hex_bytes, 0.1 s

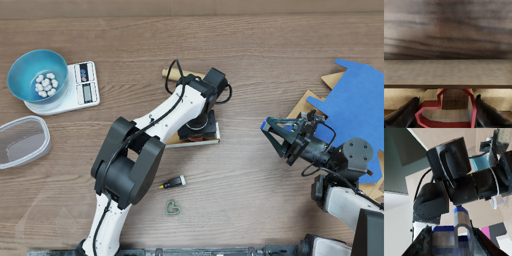R 168 696 269, -85 -2 53, -21 93 -29, 28. L -1 874 312, -2 100 -5, 100 2 9, 40. Camera 900, -1 93 36, 100 1 0

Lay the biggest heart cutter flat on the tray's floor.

800800800800800800C057FB7FA8068008008009F0
